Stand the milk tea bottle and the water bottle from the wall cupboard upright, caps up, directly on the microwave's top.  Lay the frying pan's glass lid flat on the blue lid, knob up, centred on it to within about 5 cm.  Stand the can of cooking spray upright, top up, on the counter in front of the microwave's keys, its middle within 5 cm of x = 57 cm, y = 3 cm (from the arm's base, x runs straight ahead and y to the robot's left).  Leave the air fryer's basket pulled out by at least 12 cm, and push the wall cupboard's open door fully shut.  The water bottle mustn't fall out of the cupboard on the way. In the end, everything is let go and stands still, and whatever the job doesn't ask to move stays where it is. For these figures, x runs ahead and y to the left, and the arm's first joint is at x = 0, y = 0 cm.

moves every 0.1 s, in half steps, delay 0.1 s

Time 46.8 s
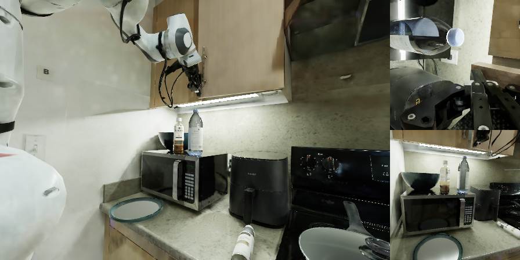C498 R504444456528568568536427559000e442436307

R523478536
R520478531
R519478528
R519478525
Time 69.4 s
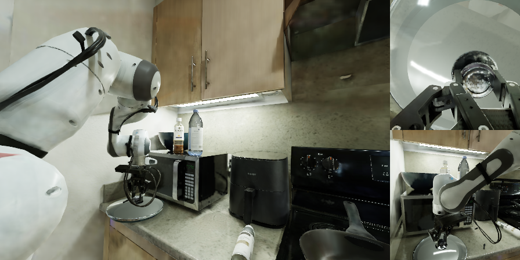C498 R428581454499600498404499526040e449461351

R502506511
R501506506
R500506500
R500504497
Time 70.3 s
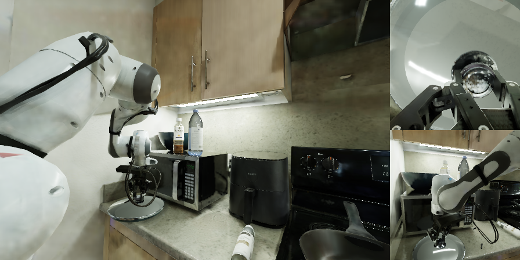C498 R428582456499600499404500527044e448462352

R498496496498500499531
R498464496500500500522
R498432496500500500513
R504388488
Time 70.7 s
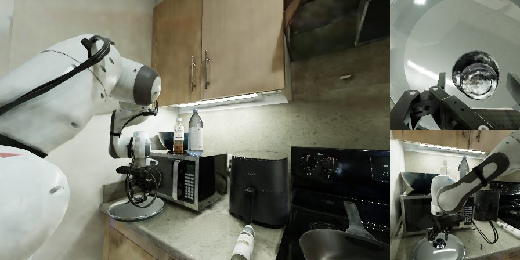C498 R428582457499600499404499527078e448462352

R507352473
R520360443
R535382419494498501500
R549412400493496503500
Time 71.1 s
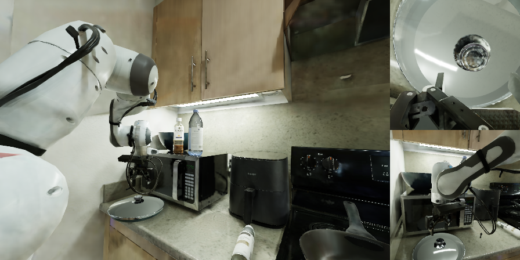C498 R430567459500600502404500529080e447457347

R538448405492496501500
R540466396492496501500
R541474390492496501500
R546474383493496503500
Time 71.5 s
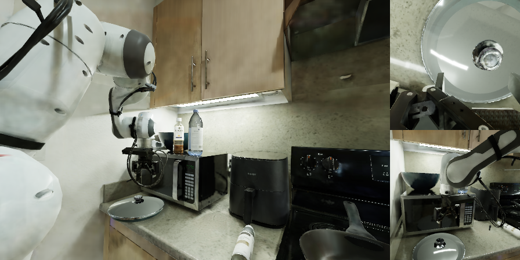C498 R438559451501600501404500529080e447450339

R538474397496496502500
R541474397
R544476396
R549478390
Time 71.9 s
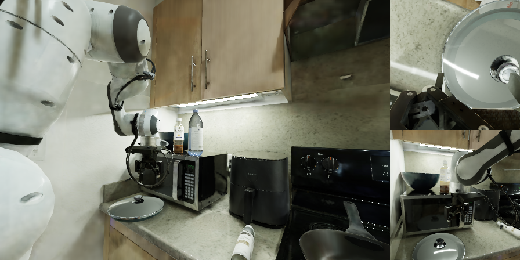C498 R445557442500600499404500528080e446445331

R541480404
R547482403499498502500
R551486404496500502500
R559488400
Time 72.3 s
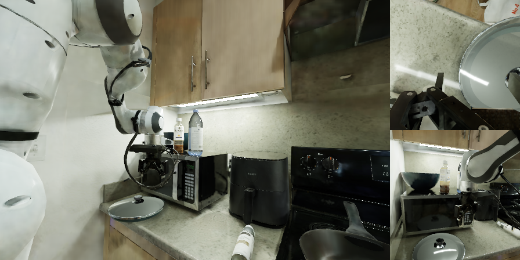C498 R453555432500600498404500528080e444441323

R550490413
R551492414495500504500
R552492412495500504500
R560494408494500505500
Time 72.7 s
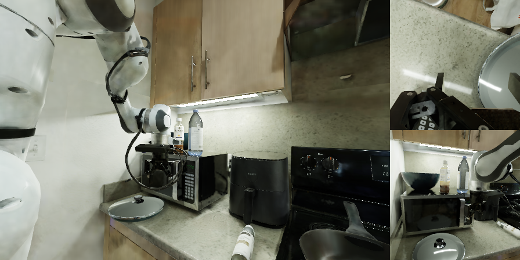C498 R463555424500600497404501529080e443439318

R546494418494500505500
R549496417494502505500
R550498415491502506500
R558500411490502507500
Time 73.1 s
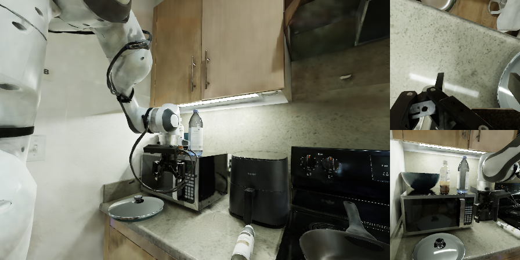C498 R473555417499600496405501531080e444438315

R544498421491502506500
R547500423490502507500
R547500423490502507500
R555502419489502509500
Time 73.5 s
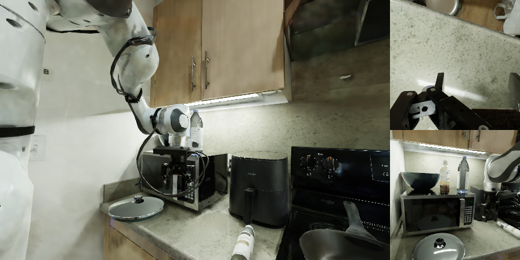C498 R483556410498600492406501533080e445438314

R544500428490502507500
R546502428490502507500
R550506430490502507500
R558508426487502508500
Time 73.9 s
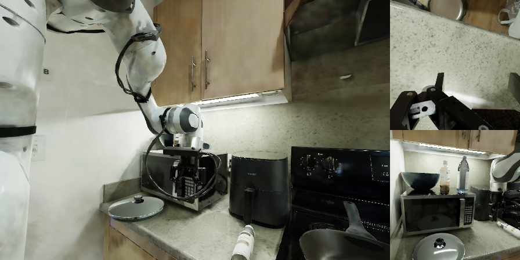C498 R493557403496599489407500536080e447438313

R548506436488500506500
R552506437488500506500
R556504439487500508500
R565504436487500508500
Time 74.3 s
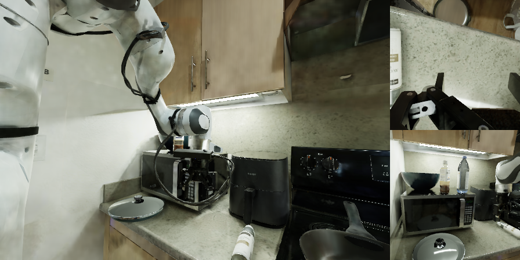C498 R503559395495599486408500538080e450439313

R553502447489500509500
R555502446489500509500
R557502444489500509500
R564502440487500508500
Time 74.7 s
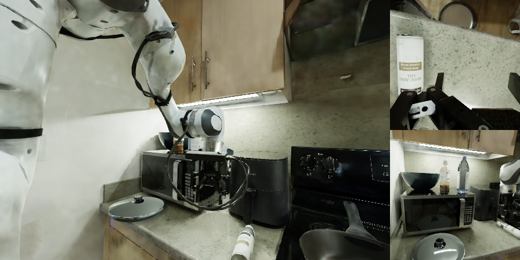C498 R513561389493598482409501540080e454440315

R550500450490500507500
R555502450489500509500
R556506452489502509500
R567508447487502511500
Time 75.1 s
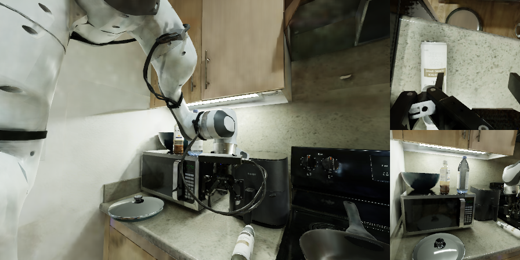C498 R523562382492597479409501542080e459442316

R551506455490500510500
R550522474491500509500
R543532491493498510500
R539536501493498510500
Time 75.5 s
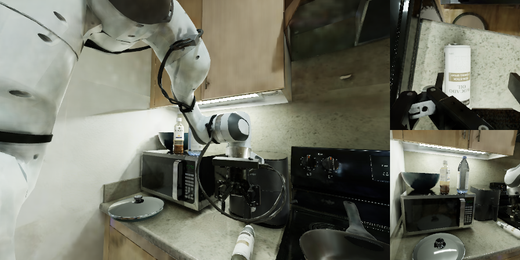C498 R533565378490596476410502544080e465445319

R535536503494498508500
R524524500494498508500
R516518502497498508500
R508510503497498508500
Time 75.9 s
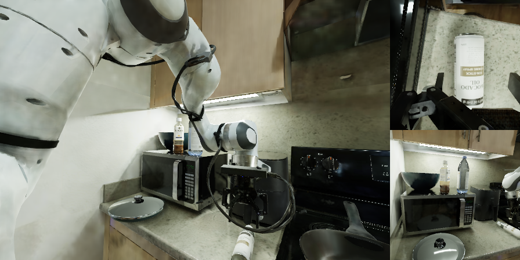C498 R539572379489596474411502545080e471449323

R504506505498498506500
R500504503498498506500
R499504502498498506500
R498504503498498506500
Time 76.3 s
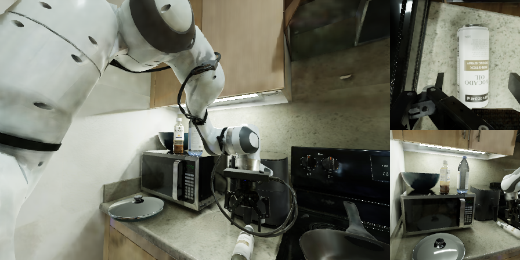C498 R541575381488596474411501545080e474452325

R498504503
R498504503
R494498501
R491494499
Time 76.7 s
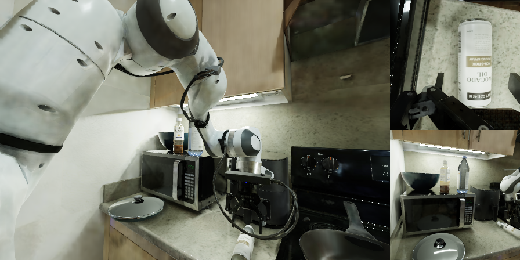C498 R542577382488596474411501545080e476453326

R490490497
R488488496
R489488495
R487488494
R487488494
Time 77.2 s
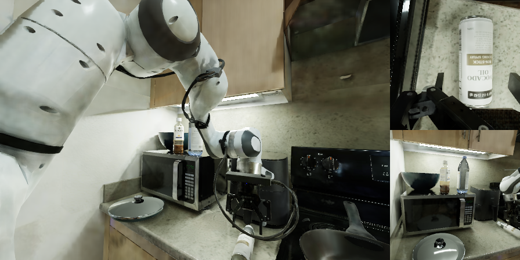C498 R543578382487596473411501545080e476454327

R489488495
R493490495
R496490495
R498494496
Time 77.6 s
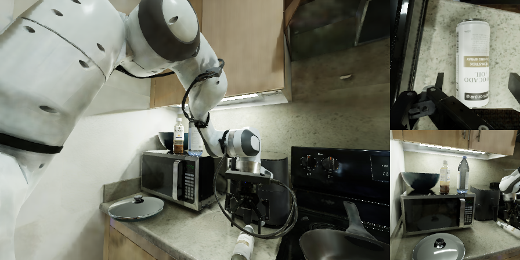C498 R542577382486595472410500544080e476454327

R498496496
hold
R496502499
R496502499
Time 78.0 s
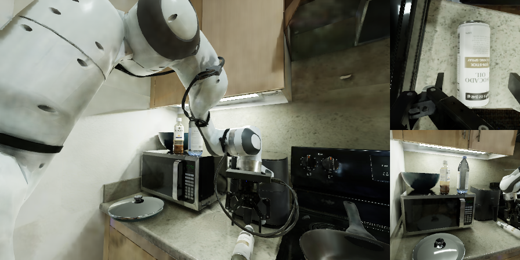C498 R542576382486595473410499544080e476454326

R496502499
R496502499
R497502498
R497502498
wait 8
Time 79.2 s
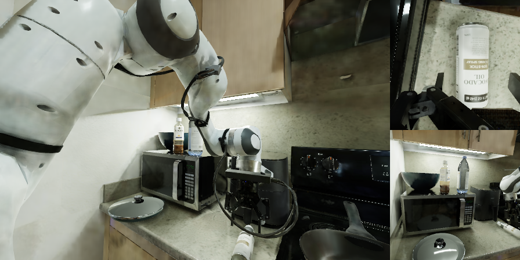C498 R541576381486595472410499544080e476454326

R505524511
R509542519
R509548521
R513556526
R515556528
R515550530
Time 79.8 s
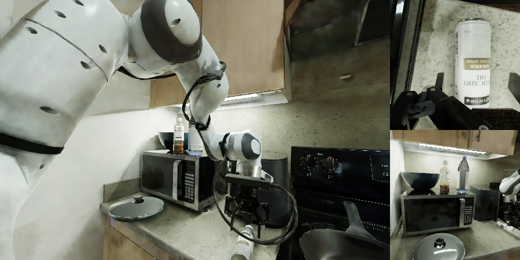C498 R541581382485595473410498544080e477455327

R520544531
R520538531
R519530528
R520528527
